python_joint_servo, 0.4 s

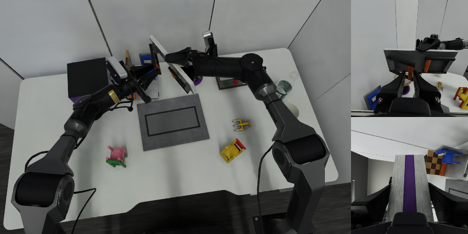R joints 9 126 -107 84 62 -20, 502 -28 282, 29 94 -18, 12 -22 -97, 84. L joints -12 120 -85 66 -56 -53, 501 32 267, 48 -88 1, -88 -48 1, 19. Camera 109 12 860, 36 -4 -93, -12 -99 0
right.servo_j([0.160, 2.190, -1.873, 1.467, 1.086, -0.341])
right.gripper.move(0.084)
left.servo_j([-0.213, 2.086, -1.486, 1.160, -0.986, -0.917])
left.gripper.move(0.019)

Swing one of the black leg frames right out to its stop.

right.servo_j([0.162, 2.191, -1.873, 1.467, 1.089, -0.346])
right.gripper.move(0.068)
left.servo_j([-0.195, 2.078, -1.473, 1.164, -0.983, -0.912])
left.gripper.move(0.032)
